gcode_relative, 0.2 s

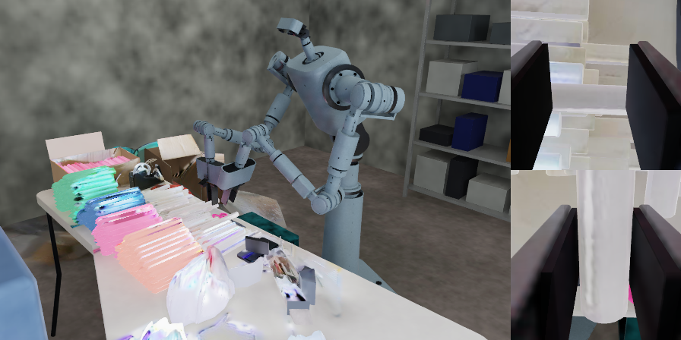R 546 -70 121, -2 2 -100, 42 -91 -3, 19. L 509 44 170, 18 -34 -92, -88 -48 1, 30. Base. Head 0 63. Camera 904 1623 887, -29 -89 -34, -95 31 0

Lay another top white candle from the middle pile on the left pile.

T1 G91 G1 X-21.5 Y42.9 Z-4.0 A0.4 B0.2 C0.3 S6.2
T2 G91 G1 X25.7 Y47.2 Z12.1 A1.9 B1.3 C0.6 S30.6
